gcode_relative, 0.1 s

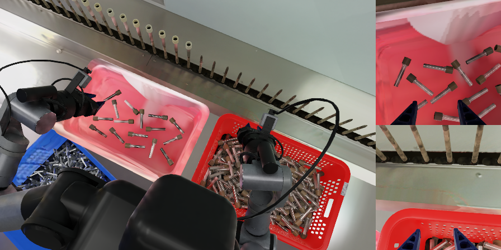R 415 -124 291, 66 19 -72, 14 -98 -13, 34. L 275 404 291, 54 -16 -82, -18 -98 7, 41. Camera 144 -3 1217, 19 9 -98, 43 -91 0

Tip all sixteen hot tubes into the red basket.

T1 G91 G1 X-2.9 Y9.2 Z-2.5 A0.5 B1.0 C-0.3 S34.0
T2 G91 G1 X-6.3 Y8.8 Z-2.6 A0.0 B2.1 C0.7 S40.0
